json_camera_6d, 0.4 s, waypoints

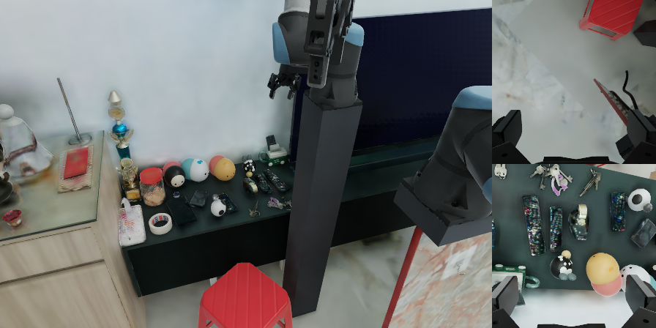R 147 -282 1396, -21 84 50, -87 7 -49, 84. L 105 -125 435, 0 82 58, 42 -53 74, 85. Camera 1212, 0 -81 -59
{"right": {"position": [0.147, -0.282, 1.396], "rotation": [0.444, 0.539, -0.716, -0.871, 0.071, -0.486], "gripper": 0.084}, "left": {"position": [0.105, -0.125, 0.435], "rotation": [-0.909, -0.244, 0.339, 0.418, -0.526, 0.741], "gripper": 0.085}}

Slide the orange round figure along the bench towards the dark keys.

{"right": {"position": [0.148, -0.282, 1.397], "rotation": [0.444, 0.538, -0.717, -0.871, 0.070, -0.486], "gripper": 0.085}, "left": {"position": [-0.044, -0.164, 0.515], "rotation": [-0.867, -0.355, 0.349, 0.494, -0.529, 0.690], "gripper": 0.085}}
